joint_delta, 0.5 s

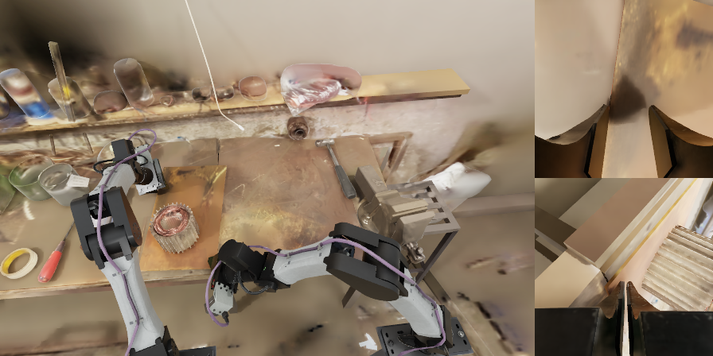R joints 66 130 76 18 -6 -99, 254 217 14, 24 77 -59, 10 58 81, 2. L joints 14 135 108 -29 15 0, 547 403 22, 58 -12 -81, 10 -97 21, 41. Camera -94 65 807, 63 -4 -78, -10 -99 -3

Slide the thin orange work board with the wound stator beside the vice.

R496514492477499503501 L426562572474555519499
